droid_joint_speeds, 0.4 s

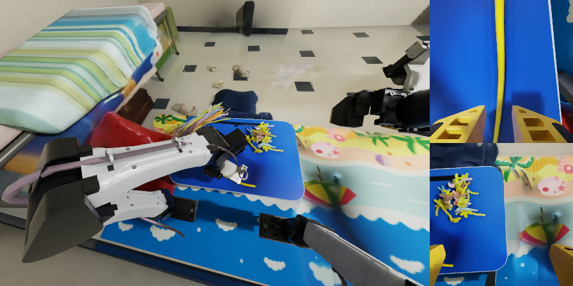R joints -13 77 98 -85 -5 -10, 273 -279 311, 45 0 -89, -3 -100 -1, 94. L joints -46 87 53 -57 0 60, 169 58 61, 0 1 -100, -96 27 0, 22. Camera 48 7 562, 43 15 -89, 17 -98 -8

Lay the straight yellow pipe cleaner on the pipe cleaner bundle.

[0.00, 0.00, 0.00, 0.00, 0.00, 0.00, 0.00, 0.00, 0.04, -0.06, 0.10, 0.00, 0.00, 0.76]
